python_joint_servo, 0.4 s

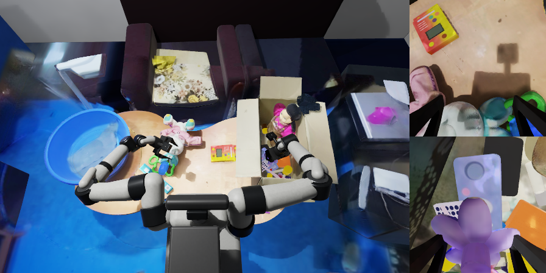R joints -74 74 -91 -92 69 45 -23, 332 -388 127, 9 14 -99, 37 -92 -10, 62. L joints -23 76 -35 -114 13 -26 -67, 357 149 156, -17 -68 -71, -85 47 -24, 73. Camera -129 -30 1271, 46 1 -89, -1 -100 -1
right.servo_j([-1.296, 1.293, -1.580, -1.600, 1.213, 0.784, -0.397])
right.gripper.move(0.062)
left.servo_j([-0.405, 1.327, -0.617, -1.994, 0.224, -0.455, -1.163])
left.gripper.move(0.073)

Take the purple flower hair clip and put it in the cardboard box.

right.servo_j([-1.199, 1.196, -1.581, -1.525, 1.187, 0.754, -0.298])
right.gripper.move(0.021)
left.servo_j([-0.438, 1.366, -0.628, -2.033, 0.029, -0.337, -1.189])
left.gripper.move(0.074)
